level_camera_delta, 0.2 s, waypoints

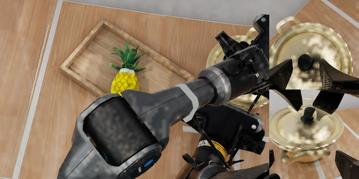R 193 847 327, 40 47 79, 90 -3 -44, 100. L 232 806 400, 27 86 43, 63 18 -76, 44. Camera 911, 0 92 40, 100 0 0

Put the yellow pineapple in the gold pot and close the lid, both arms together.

R502507507500500503500 L504505506500500498499
